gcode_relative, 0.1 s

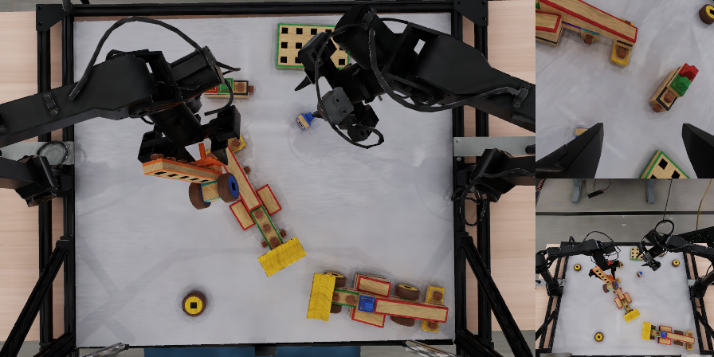R 140 -85 187, -8 62 -78, 74 57 37, 52. L 30 93 165, -56 -36 -75, -22 93 -29, 51. Camera 0 -11 858, 0 0 -100, -1 -100 0

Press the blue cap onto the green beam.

T1 G91 G1 X6.9 Y-8.1 Z-23.9 A0.8 B4.9 C1.3 S51.3
T2 G91 G1 X-14.1 Y15.1 Z-12.2 A2.1 B-0.6 C-1.6 S10.5
